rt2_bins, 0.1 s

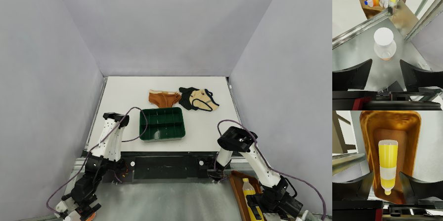R -221 -468 79, -46 -8 -88, -2 100 -8, 79. L -224 403 143, -72 48 -50, 55 83 1, 91. Camera -169 10 943, 52 -1 -85, -1 -100 0

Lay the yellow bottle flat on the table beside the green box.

0 127 128 123 128 128 128 33 124 131 125 128 128 128 0
